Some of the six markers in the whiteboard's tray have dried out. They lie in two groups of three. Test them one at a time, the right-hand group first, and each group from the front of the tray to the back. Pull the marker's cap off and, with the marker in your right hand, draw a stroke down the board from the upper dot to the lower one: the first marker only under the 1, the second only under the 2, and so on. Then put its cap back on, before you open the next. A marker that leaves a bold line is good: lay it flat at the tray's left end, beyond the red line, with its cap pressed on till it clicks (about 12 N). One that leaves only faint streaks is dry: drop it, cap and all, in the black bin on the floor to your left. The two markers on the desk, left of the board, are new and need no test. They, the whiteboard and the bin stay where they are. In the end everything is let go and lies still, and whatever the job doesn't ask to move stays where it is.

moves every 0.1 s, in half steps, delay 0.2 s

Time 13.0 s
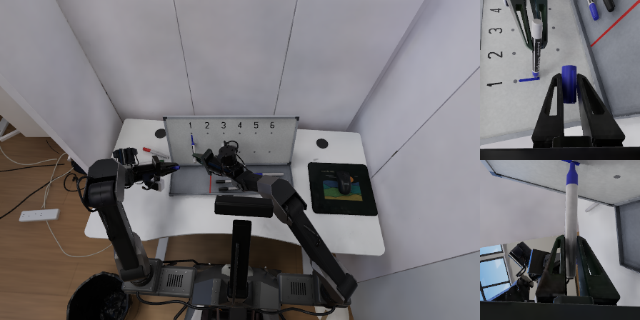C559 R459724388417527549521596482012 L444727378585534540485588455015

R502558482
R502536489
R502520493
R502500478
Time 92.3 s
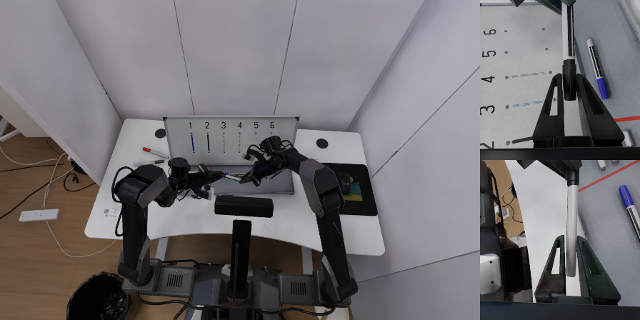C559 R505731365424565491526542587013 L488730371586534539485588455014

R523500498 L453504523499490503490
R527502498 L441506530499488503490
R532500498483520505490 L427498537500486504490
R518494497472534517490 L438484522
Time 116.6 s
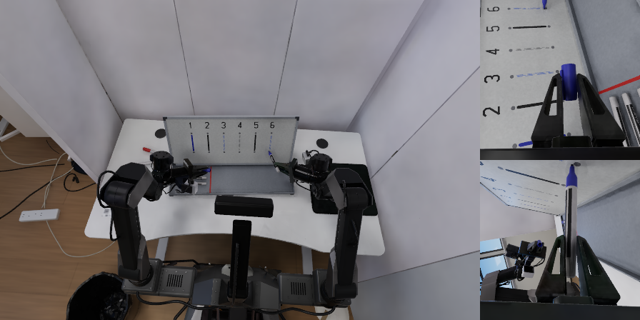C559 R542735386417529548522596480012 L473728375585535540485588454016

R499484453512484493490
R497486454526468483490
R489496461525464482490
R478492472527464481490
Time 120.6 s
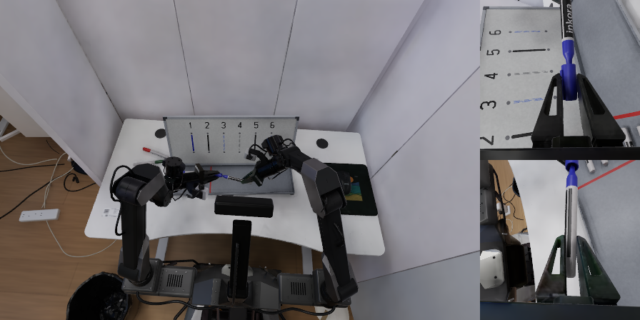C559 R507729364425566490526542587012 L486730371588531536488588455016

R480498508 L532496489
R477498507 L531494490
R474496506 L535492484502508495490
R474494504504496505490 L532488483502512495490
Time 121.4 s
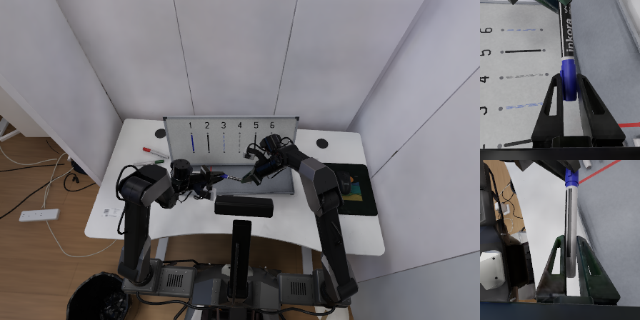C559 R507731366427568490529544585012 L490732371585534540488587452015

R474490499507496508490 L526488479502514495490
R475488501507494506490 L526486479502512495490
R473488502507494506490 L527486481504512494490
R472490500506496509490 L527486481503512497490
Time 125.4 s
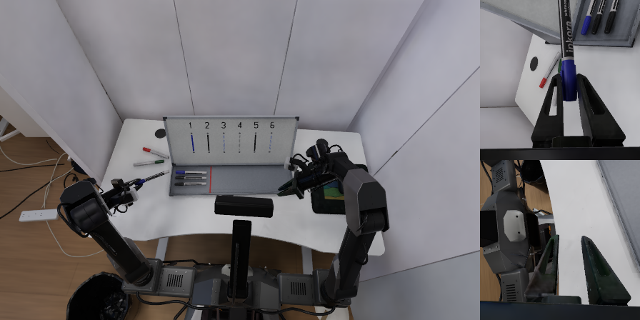C559 R540715347425566491526541587024 L408729360551544574531571437015

L372518419483454494490
L374522414483454494490
L382526407484454491490
L387528403484456493490
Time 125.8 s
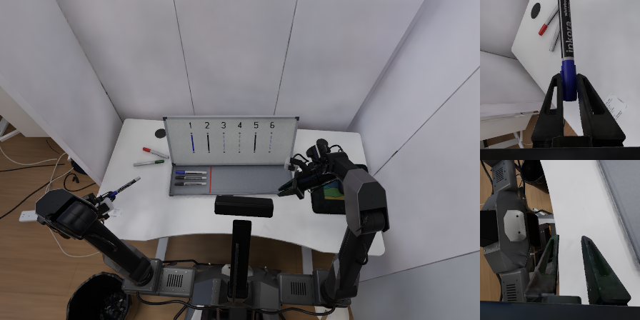C559 R540715347425566491526541587024 L387729349533550580545566440015

L395534395484456493490
L399536391484456493490
L410540385486456492490
L417544382487458494490
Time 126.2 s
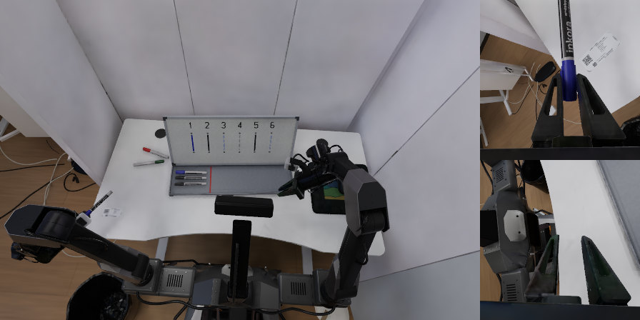C559 R540715347425566491526541587024 L366734331512558581562559448015

L428548378486458492490
L434550375485458495490
L443556372485458495490
L452558371487458494490
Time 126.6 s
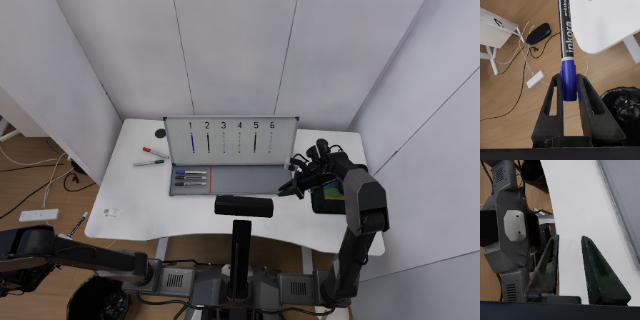C559 R540715347425566491526541587024 L348743307491567574577552463015

L464562370487458494490
L470566370487458494490
L485568373488460496490
L492570374488462496490
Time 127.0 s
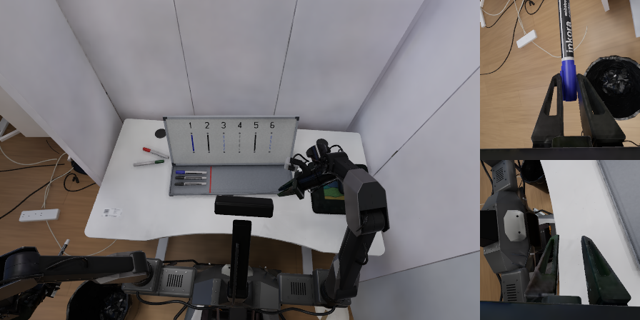C559 R540715347425566491526541587024 L339753283474575561586547479015

L502562396491466495490
L507554414494472496490
L508538443497482497490
L507526463499488496490
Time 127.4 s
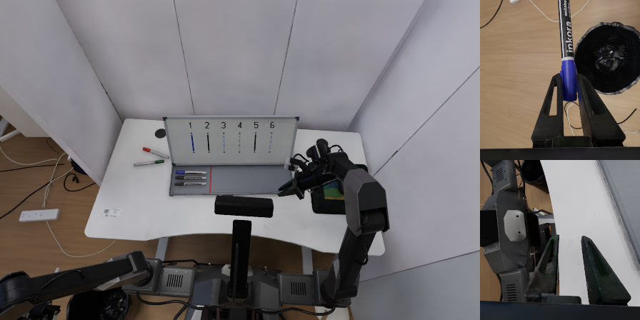C559 R540715347425566491526541587024 L337765261462580547589545496015

L503514481499494498490
L500506489
L500504496
L500502496
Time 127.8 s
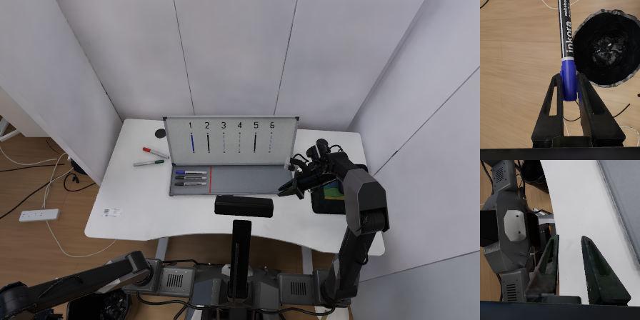C559 R540715347425566491526541587024 L338769256461581544590544501015

L500502496
L501502497
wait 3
L499500498500500500527
L500500500500500500527
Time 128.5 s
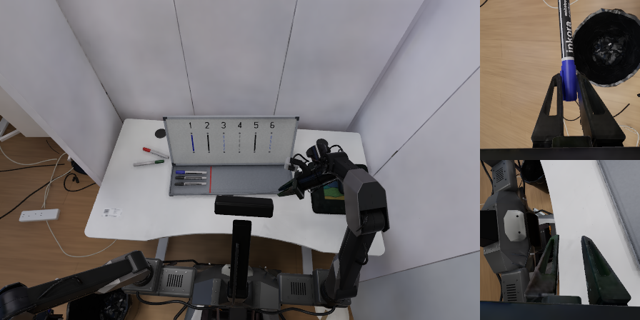C559 R540715347425566491526541587024 L338769255460581543590544501015

L500500500500500500520
hold
hold
hold
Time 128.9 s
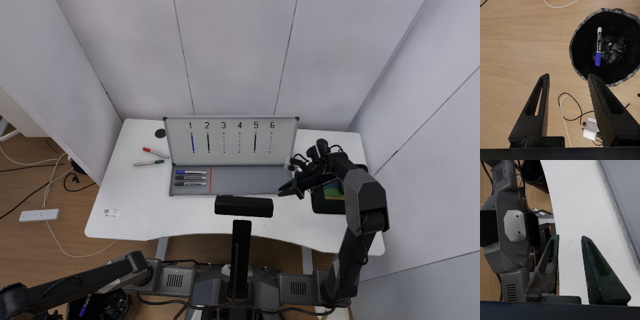C559 R540715347425566491526541587024 L338769255460581543590544501040

hold
hold
hold
L500486500
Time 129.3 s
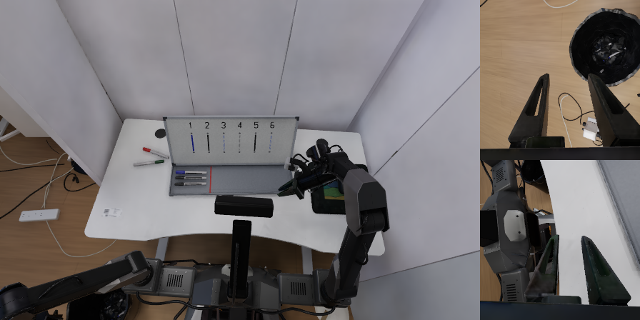C559 R540715347425566491526541587024 L338769255460581543590544501040

L500470500
L499446498
L496426495
L494426496
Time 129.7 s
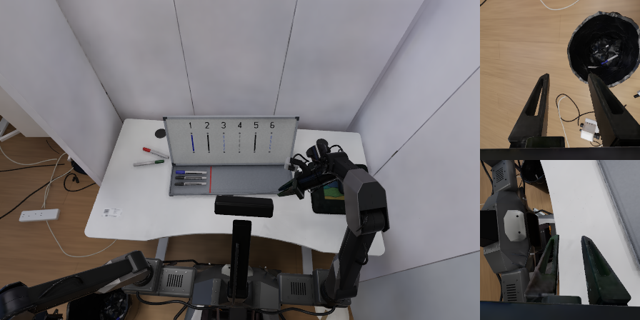C559 R540715347425566491526541587024 L339767256462581544591542502040

L494436496
L497456497
L497470497
L497484499
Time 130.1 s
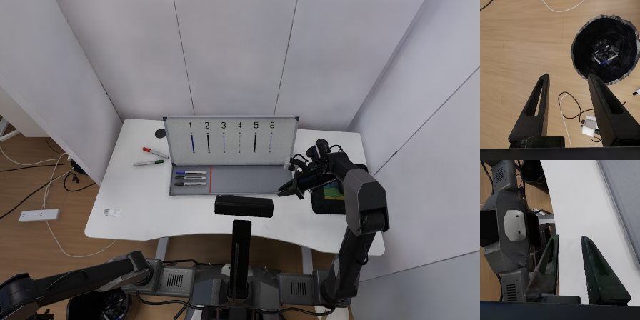C559 R540715347425566491526541587024 L338755255461581544591542502040

L499492498
hold
hold
hold
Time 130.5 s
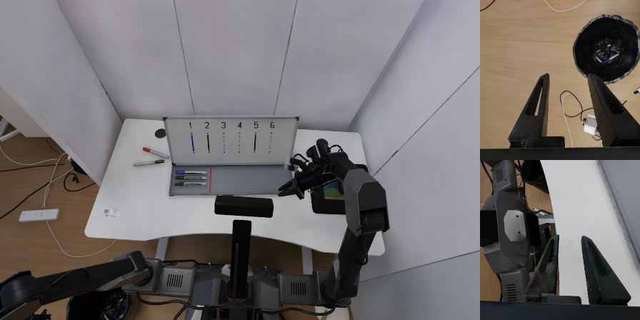C559 R540715347425566491526541587024 L338753255461581544590543502040

hold
hold
hold
hold
hold
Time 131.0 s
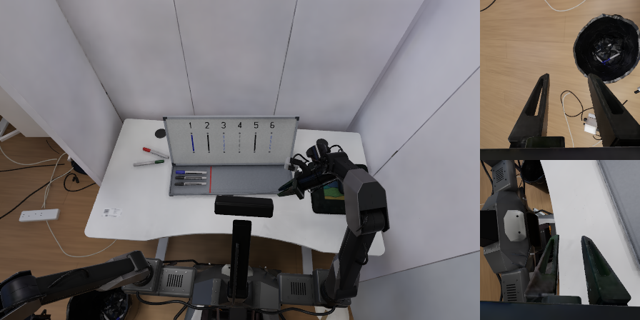C559 R540715347425566491526541587024 L338752255461581544590543502040

hold
hold
hold
hold
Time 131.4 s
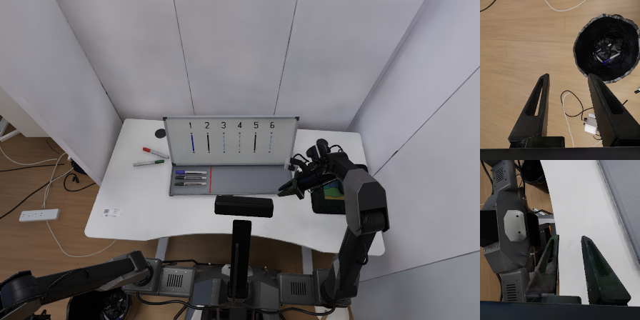C559 R540715347425566491526541587024 L338752255461581544590543502040

hold
hold
hold
hold
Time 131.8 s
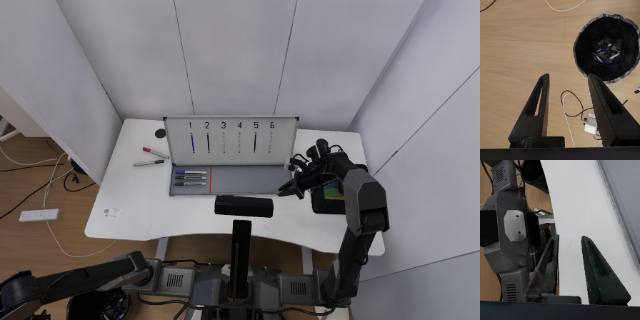C559 R540715347425566491526541587024 L338752255461581544590543502040

hold
hold
hold
hold
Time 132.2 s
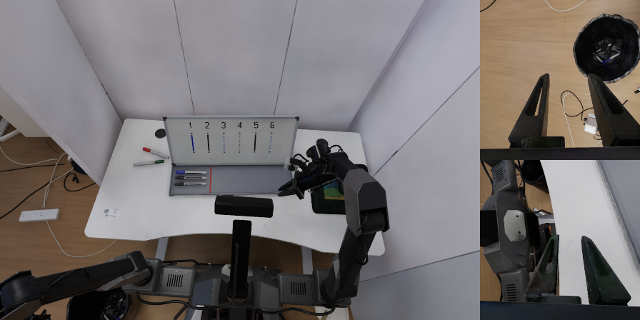C559 R540715347425566491526541587024 L338752255461581544590543502040

done
